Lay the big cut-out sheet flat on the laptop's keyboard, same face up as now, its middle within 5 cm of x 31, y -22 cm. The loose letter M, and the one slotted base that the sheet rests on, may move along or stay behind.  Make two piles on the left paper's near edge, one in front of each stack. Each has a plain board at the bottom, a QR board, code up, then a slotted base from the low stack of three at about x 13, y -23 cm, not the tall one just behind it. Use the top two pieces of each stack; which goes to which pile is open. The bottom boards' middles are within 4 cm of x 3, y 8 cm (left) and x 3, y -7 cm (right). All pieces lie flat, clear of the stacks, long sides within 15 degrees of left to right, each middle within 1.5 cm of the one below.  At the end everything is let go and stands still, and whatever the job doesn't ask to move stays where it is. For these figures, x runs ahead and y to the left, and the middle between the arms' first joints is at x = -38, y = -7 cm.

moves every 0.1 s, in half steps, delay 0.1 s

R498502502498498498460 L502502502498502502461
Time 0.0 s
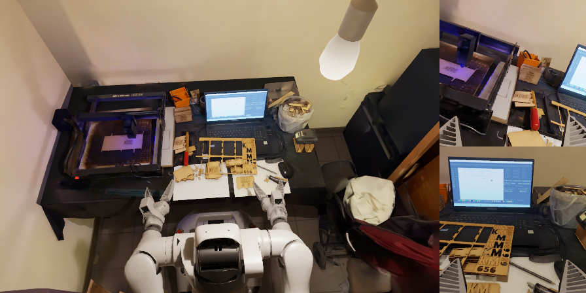C559 R561802389493540592600499508118e554757228 L435797382495535594594469516118e458756220

R496502504496494496460 L504504506496506504461
R491502509493488491460 L505506512489512507481e433538513
R487504515489482487460 L511506519487516509500e412558528
R479506521485476483460 L520508529483526517500
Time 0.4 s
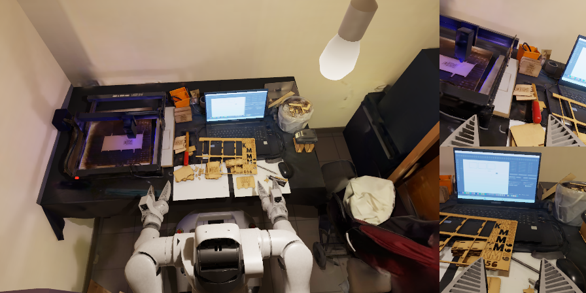C559 R560805390489546588599494515042e561764233 L436799383500541591596474512078e450764226

R472506526483470481480 L520512533479530519500
R470504532482464477500 L521508542477534520500
R469504536480462473500 L523508548476536522500
R471502538484460473500 L513510551474538528500e221458681
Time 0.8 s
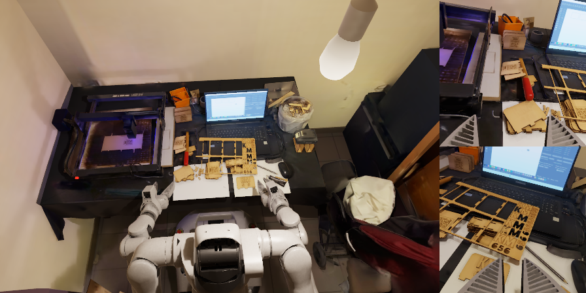C559 R554810393477563575590485540022e579781253 L441803389513555582599485494078e428780245

R488490531491476481500 L500514532476528522500e264428634
R490500525485478479500e684428653 L492522534466534532500e241374677
R476512522474470474500e721368730 L487524541459542537500e239314715
R482514533467458462500e735308783 L483526547455548543500e265256745
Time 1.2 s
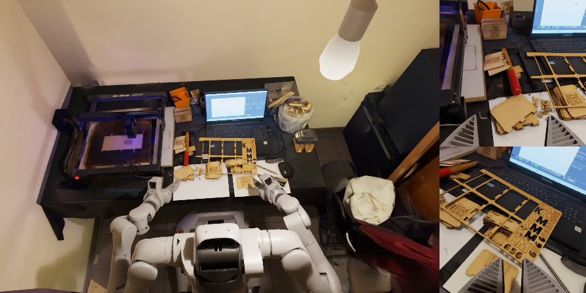C559 R548811397470567568582481555022e599783279 L448807393523564573597490478078e401772266

R487510539461450451500e725236816 L468528554453548549500e318206756
R501504548458444443500e683202839 L458528559452546551500e384194759
R528502556456446435500e609238848 L441524566454542553500e448268763
R579494580461454427500e556228823 L420510581460536553500e497312750
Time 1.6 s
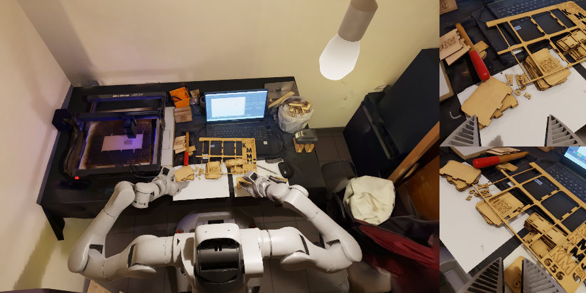C559 R528817396458578546558483580022e615772307 L457815396530582548587497450078e379748298

R604492591461456423500e516222798 L420504587460540553500e527294748
R618492598459456419500e485206782 L428500589458546555500e559262757
R629492603456452413500e456204770 L428498591454550557500e599230759
R639490614458446407500e428196756 L415496594452556563500e641214758
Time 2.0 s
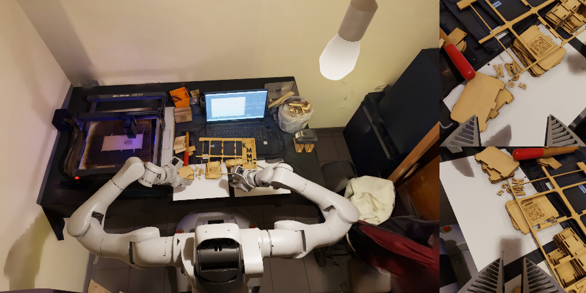C559 R518821397459587528537487592022e615759336 L462821401530590531577496436078e382733325

R649488614458442403500e403190740 L399494593451558571500e678216747
R658484619463438399500e381188720 L377490594451560577500e715220727
R672486630474448404500e385218683 L355488600465548576500e706252682
R679490640486460411500e394256643 L342484608477534571500e689290635
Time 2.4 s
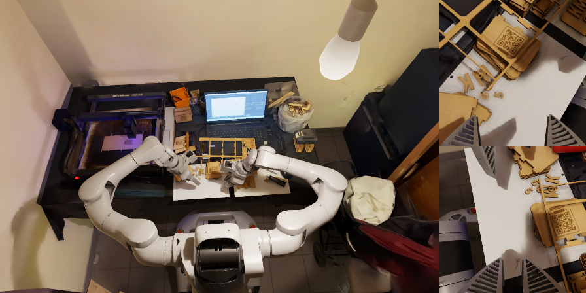C559 R512827396468595503512501599022e606743357 L470829402526597504558488420078e396717350

R675488642497474424500e413302602 L352476612492520558500e654338587
R641482632506486444500e434358564 L393472603503508538500e611392548
R573476601512494471500e458420533 L467474574509504515500e561446520
R505488548508498495500 L508498531
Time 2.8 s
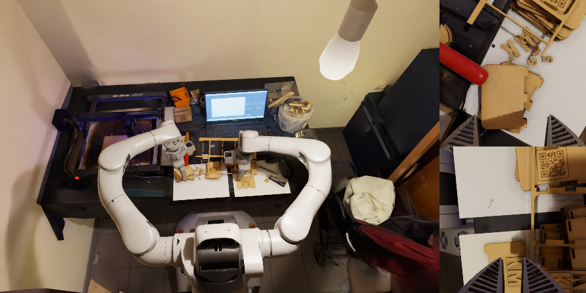C559 R533828414500600500501500600022e595723371 L451828417500600499553499415078e415698363

R491506509 L511508509
R498510502 L506508502
R498508498 L502508498e512488503
R500506498 L502506498e512488501
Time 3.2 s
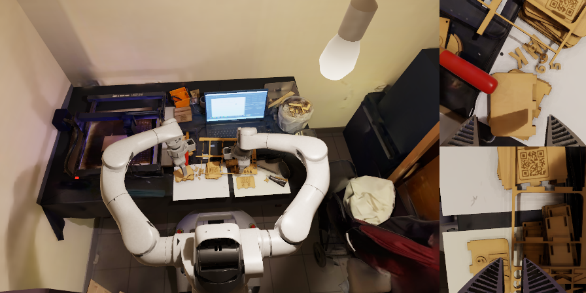C559 R532829416500600500501500600022e594721372 L452831416501600498553498415078e418697364

R500504498 L505492512
R500504498 L503496508
R500504498 L502498504
R500504498 L502498504
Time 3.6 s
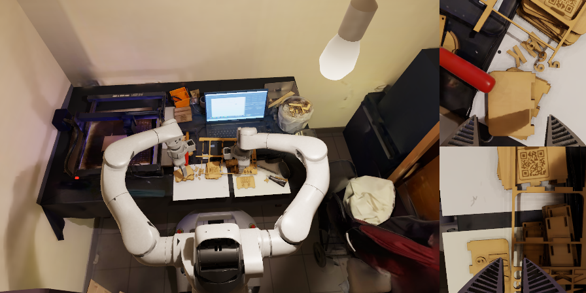C559 R532829416500600500501500600022e593722372 L453830417501600499553499415078e419696365

L504498504
L502498502
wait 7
R500504500
R500510500
R500520500
R500526500
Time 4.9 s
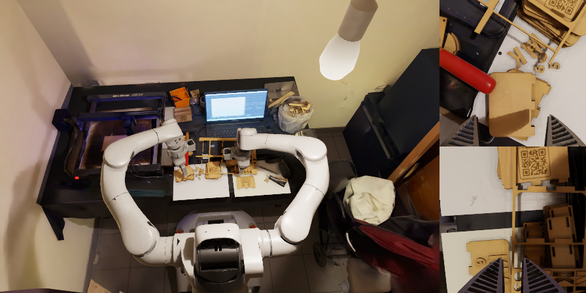C559 R532831416499600500501500600022e593723372 L453830418501600499553499415078e419696365

R500532500
R500534502
R500530502e492506503
R500526502e494502504
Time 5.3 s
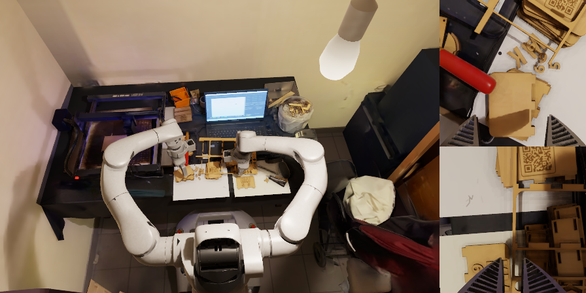C559 R532838415500600499501501600022e592726372 L453830418501600499553499415078e419696365

R498512504
R500506504
R500506500
R500504500
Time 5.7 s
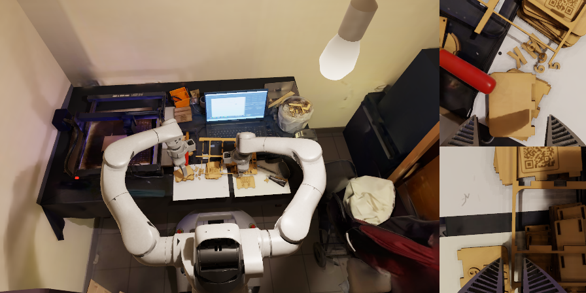C559 R532840416500600500501500600022e592726373 L453830418501600499553499415078e419696365

hold
hold
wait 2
R500500500500500500478
R500500500500500500478
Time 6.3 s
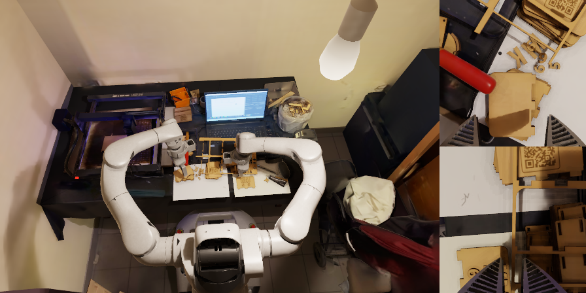C559 R532840416500600500501500600004e592726373 L453830418501600499553499415078e419696365

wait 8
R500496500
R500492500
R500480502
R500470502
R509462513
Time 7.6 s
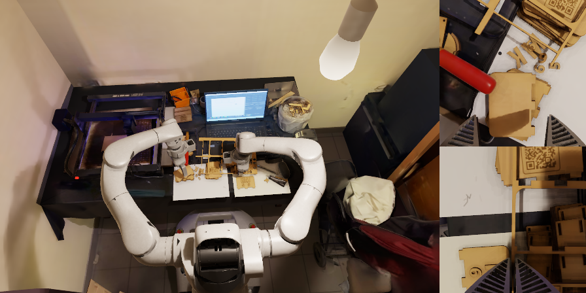C559 R532838416500600500501500600003e592725372 L453830418501600499553499415078e419696365

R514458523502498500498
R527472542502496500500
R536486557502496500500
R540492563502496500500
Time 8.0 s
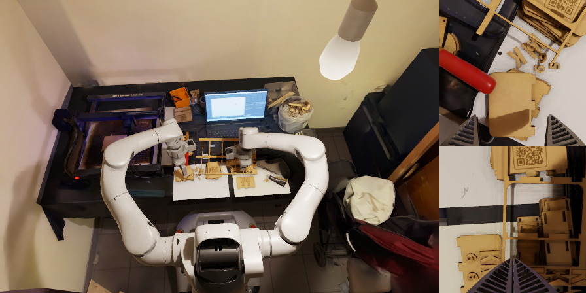C559 R537834422500600499498501600000e593721372 L453830418501600499553499415078e419696365

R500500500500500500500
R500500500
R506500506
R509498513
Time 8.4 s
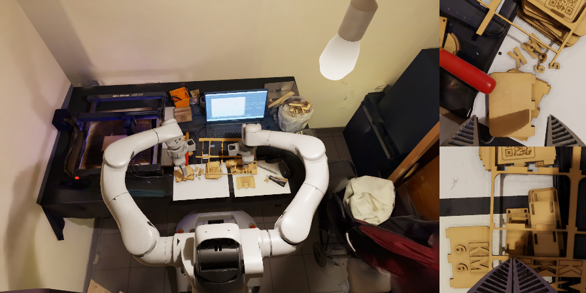C559 R539833425499600500499500600000e594721372 L453830418501600499553499415078e419696365

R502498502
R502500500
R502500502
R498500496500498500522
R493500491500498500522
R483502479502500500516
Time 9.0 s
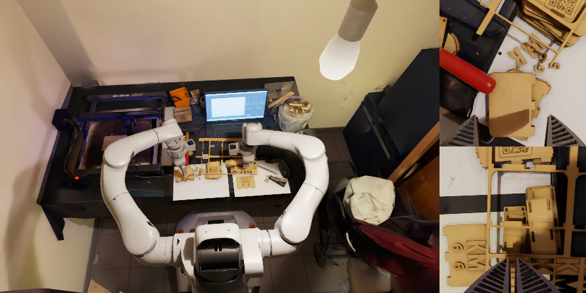C559 R538834424499600499498501600018e594721372 L453830418501600499553499415078e419696365

R478504468
R473508460
R473510460500502498500
R482520473
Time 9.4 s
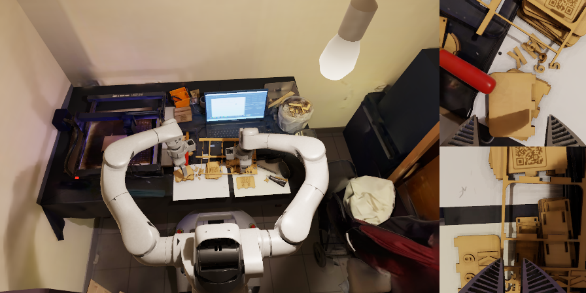C559 R533835417500600501499499600020e593723372 L453830418501600499553499415078e419696365

R491528485
R496524494
R498516498
R498508502
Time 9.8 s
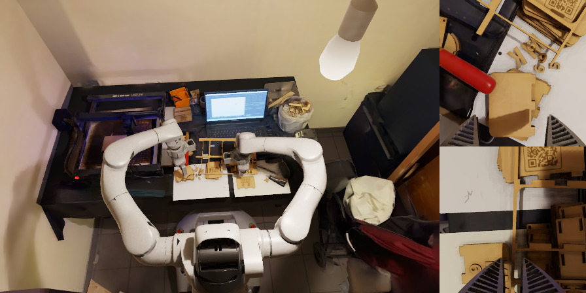C559 R533840415501600500499500600020e592725373 L453830418501600499553499415078e419696365

R496504502
R498502502
hold
hold
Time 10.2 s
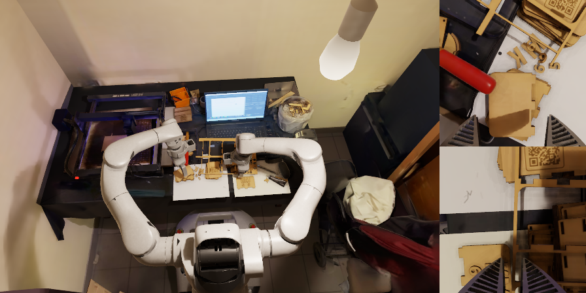C559 R532840415500600500499500600020e592726373 L453830418501600499553499415078e419696365

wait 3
R498498502500500500480
R498498502500500500480
hold
hold
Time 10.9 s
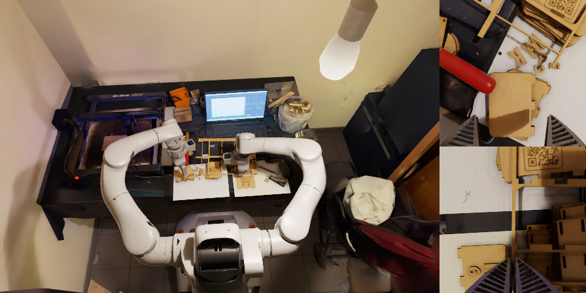C559 R532840416500600500499500600003e592726373 L453830418501600499553499415078e419696365

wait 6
R500496500
R500492500
R500480500
R502470500
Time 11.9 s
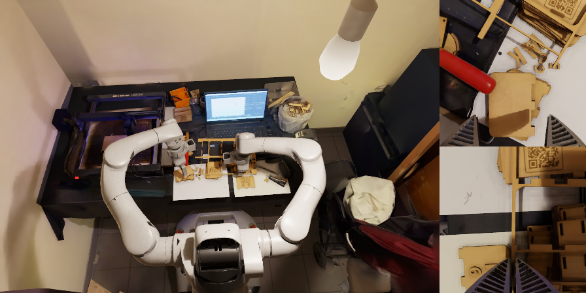C559 R532839415500600500499500600003e592725373 L453830418501600499553499415078e419696365

R509464513
R517462521
R529476540502498500498
R539490553
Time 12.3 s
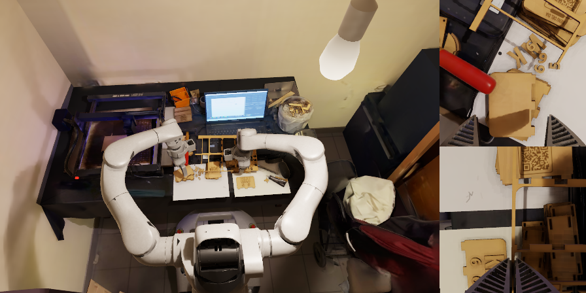C559 R534833419500600500498500600003e593721372 L453830418501600499553499415078e419696365

R542496557500498500498
R544498559500496500498
R542500559
R542500557500496500498
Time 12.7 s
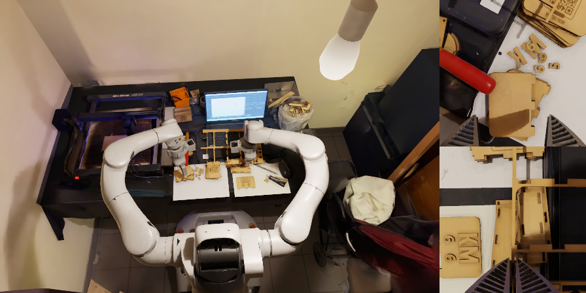C559 R543832431500600500496500600003e593720372 L453830418501600499553499415078e419696365

R539502551
R537506547500498500498
R528520532
R519532517
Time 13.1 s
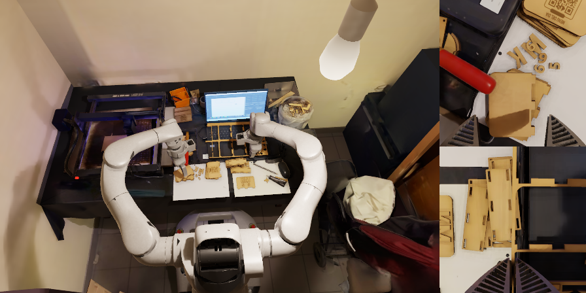C559 R549832442499600501494499600003e592722373 L453830418501600499553499415078e419696365

R510536501
R506532496
R504526496
R504520496
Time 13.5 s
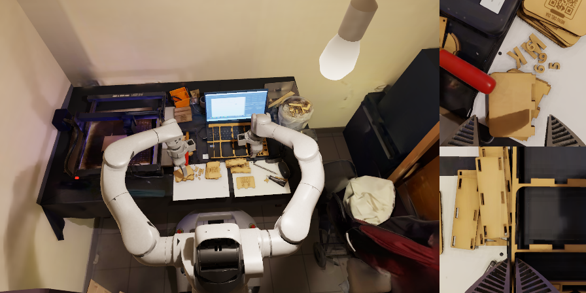C559 R550838442499600501494499600003e591725373 L453830418501600499553499415078e419696365

R504514498
R504510498
R502506498
R502504498
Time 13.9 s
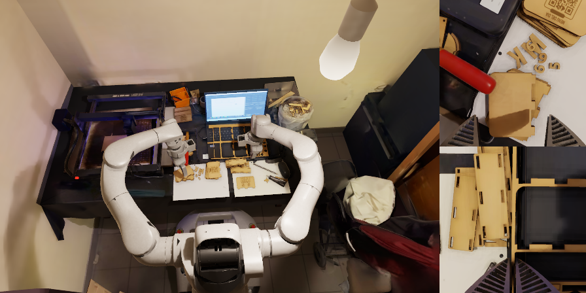C559 R550839442499600500494499600003e590726373 L453830418501600499553499415078e419696365

R502504498
R504504498
R504504498
R502504498
R502504498
R504504498
R504502498
R504502498
R504502498
R504502498
R504502498
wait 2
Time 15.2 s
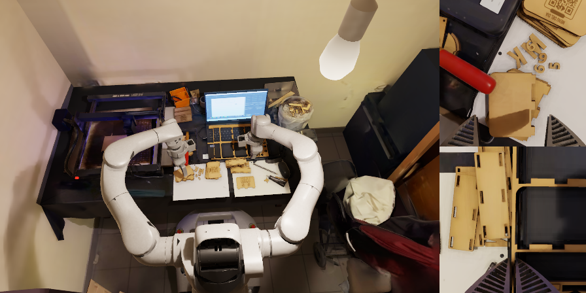C559 R551840442500600500494500600003e590726373 L453830418501600499553499415079e419696365

hold
R500500500500498500514
R500500500500498500512
R498500500500500500509
hold
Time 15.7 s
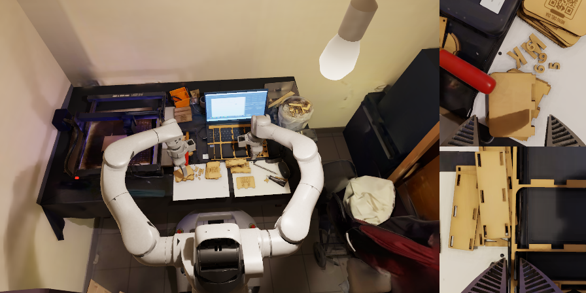C559 R551840442500600500493500600013e590726373 L453830418501600499553499415079e419696365

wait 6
R500494500 L502506502
R500488500 L502510502
R500466500 L502522502
R502448500 L504532502
R509452493500474500540 L504540502e523510512
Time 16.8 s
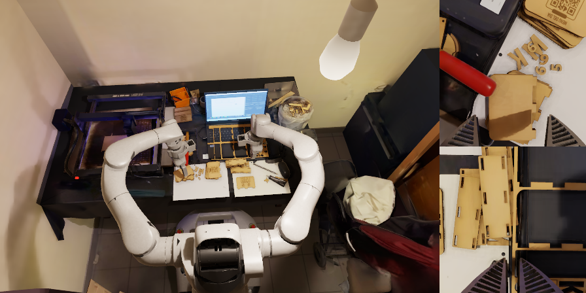C559 R550834441500600500493500600013e592723372 L453833418501600500553499415079e420697365

R517464481500448500540 L504544504e525510512
R522478473500428502540 L507530509
R524488470500416502540 L504528502
R525494464500412502540 L498524496
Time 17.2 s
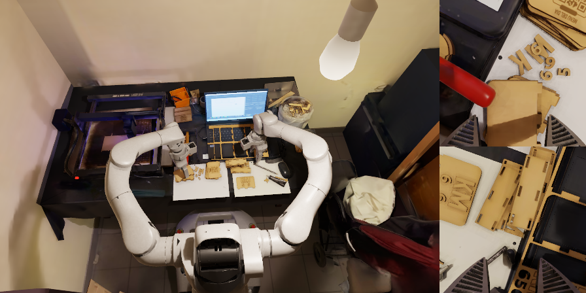C559 R555831436500600501447500585077e599718369 L454839419501600500553499415079e423700367

R523494463500412502527 L498518498
R525494464498412502512 L498512500
R527494464498412500500 L498510500
R526496468500422500500 L498506502
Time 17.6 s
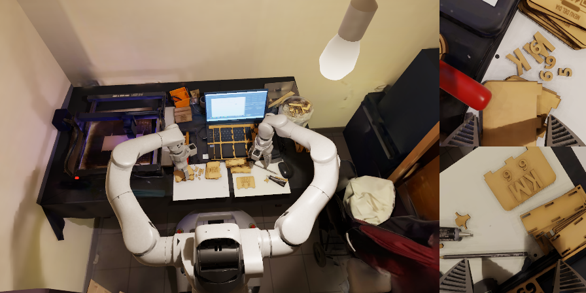C559 R560830429500600500406500535102e603717366 L454841418501600499553499415079e424701368

R522496469498432500500 L498504502e512492503
R518496477498452500500 L498504500e512490501
R509496487500470500500 L504496506
R504496496500486500500 L502498506
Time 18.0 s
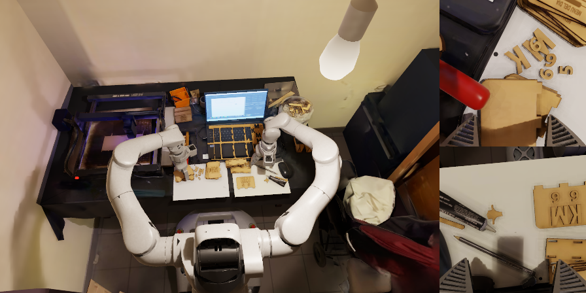C559 R564830425500600500400500499102e604717365 L454842418501600499553499415079e425701368

R500496498
R502496502
R500496502
R500496502
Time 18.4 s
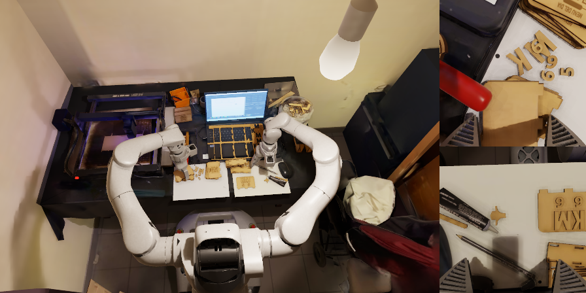C559 R563830424500600499400500497102e604716365 L454842419501600500553499415079e425701368

R500498502
R500498504
R502496504
R502496502
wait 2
L500500498500502500495
L500500498500502500495
L500498500500500500495
L498498502500500500495
L498500500500500500495
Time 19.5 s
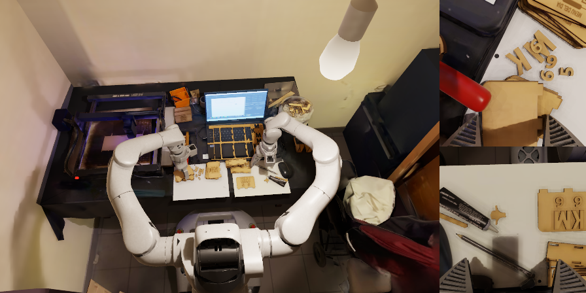C559 R563830424500600499400500497102e604716365 L454842418501600499552498415070e425701368

L498500502502500500495
L498500504502500500495
L498498502500500500495
L498498502500500500495
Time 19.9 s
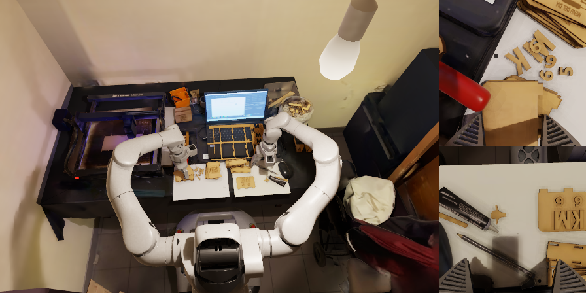C559 R564830424500600499400500497102e604716365 L454842418501600499552499415067e425701368

L498498502502500500495
L498500504502500502508
hold
hold
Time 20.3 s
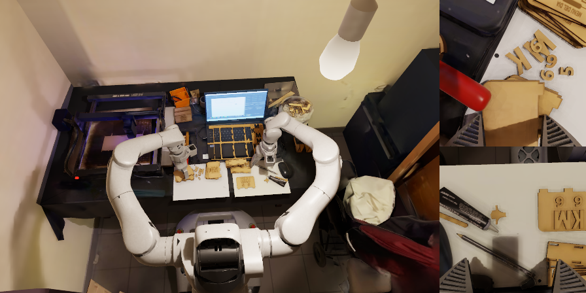C559 R564830424500600499400500497102e604716365 L454842419501600500552499415067e425701368

hold
hold
L498498500500500500514
L500498500500500500508
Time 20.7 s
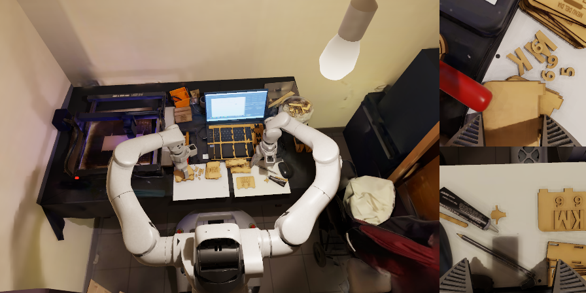C559 R564830424500600499400500497102e604716365 L454842419501600500552500415072e425700368

hold
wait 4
L500498498
hold
hold
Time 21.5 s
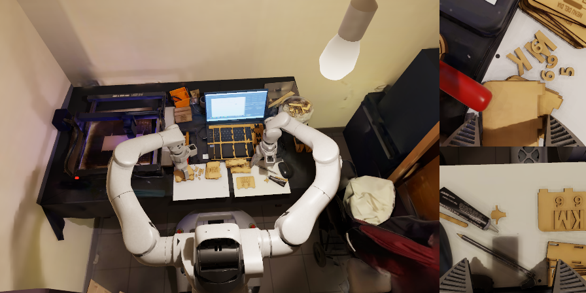C559 R564830424500600499400500497102e604716365 L454842418501600500552499415076e425700368

L500500500500500500495
L500500500500500500495
L500500500500500500495
L500500500500500500495
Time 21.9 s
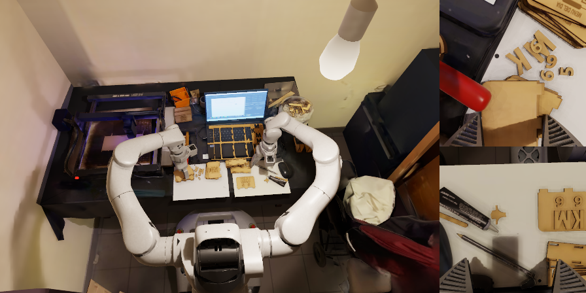C559 R564830424500600499400500497102e604716365 L454842418501600500552499415069e425700368

L500500502500500500495
L500500502500500500495
L498500500500500500495
L500500500500500500495
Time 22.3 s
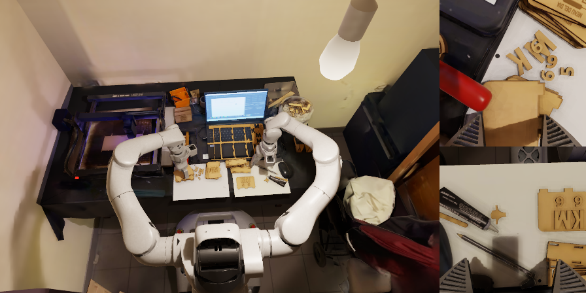C559 R564830424500600499400500497102e604716365 L454842419501600500552499415067e425700368

L500500500500500500508
hold
hold
hold
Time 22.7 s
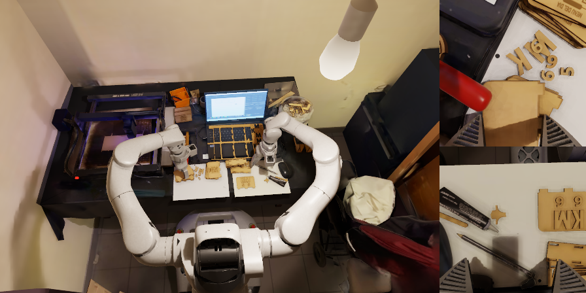C559 R564830424500600499400500497102e604716365 L454842419501600500552500415067e425700368

L500496500
L500494500
L501490488
L502488476
L508470468500502500500
L516454465500504500500
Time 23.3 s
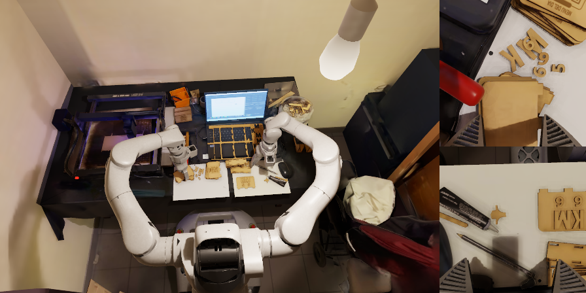C559 R564830424500600499400500497102e604716365 L455839414501600499552499415067e424698367

L552468465502518500500
L583490464502530500500
L605502455500536500500
L613506456500536500500
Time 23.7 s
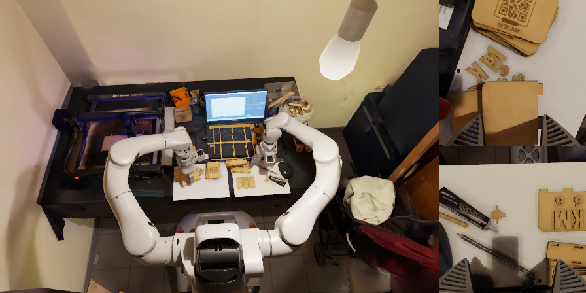C559 R564830424500600499400500497102e604716365 L469835407501600500537500407067e427694367

L615508454500538500500
L614510452500538500500e581498514
L601518459500534500500
L587526464498528500500
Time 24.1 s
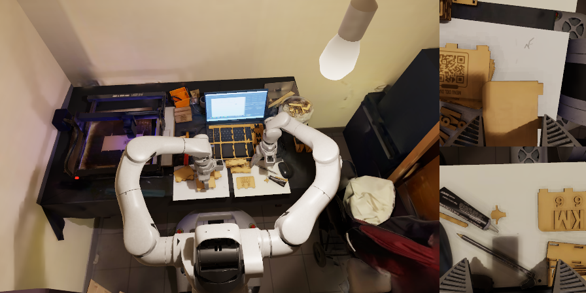C559 R564830424500600499400500497102e604716365 L490836398500600500513500401067e440695369

L549538481500516498500
L523546492500506498500
L506538498
L504528500
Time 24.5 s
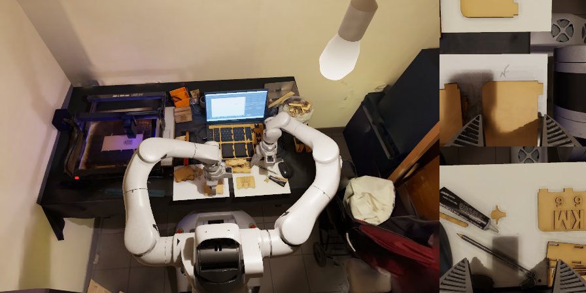C559 R564830424500600499400500497102e604716365 L496843395500600499507499400067e446698371

L504516502
L502510502
L502506504
L502504504
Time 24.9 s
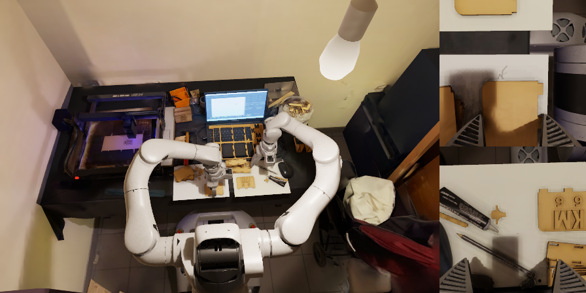C559 R564830424500600499400500497102e604716365 L497845395501600499506499400067e447700371

L502504504
L502504502
L502504502
L502504502
L502504502
L502504502
L502504504
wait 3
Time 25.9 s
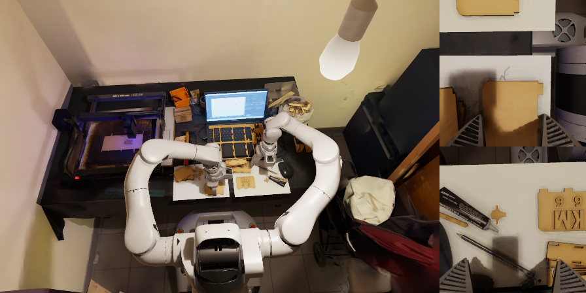C559 R564830424500600499400500497102e604716365 L497845396501600500506499400067e447701371

hold
L500500498500500500514
L500500498500500500508
hold
hold
